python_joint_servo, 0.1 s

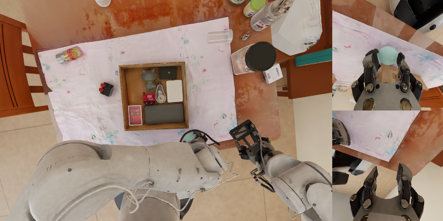R joints 4 -14 -20 -123 -14 6 63, 316 -270 114, 12 12 -98, 71 -71 0, 54. L joints -1 -102 31 -81 28 -33 -50, 258 -98 34, -2 -2 -100, -71 71 0, 48. Camera 444 44 706, -13 -2 -99, 18 -98 0
right.servo_j([0.075, -0.250, -0.350, -2.148, -0.250, 0.107, 1.094])
right.gripper.move(0.054)
left.servo_j([-0.011, -1.783, 0.544, -1.405, 0.491, -0.572, -0.871])
left.gripper.move(0.048)

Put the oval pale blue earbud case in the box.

right.gripper.move(0.053)
left.servo_j([-0.077, -1.726, 0.449, -1.506, 0.417, -0.586, -0.962])
left.gripper.move(0.006)
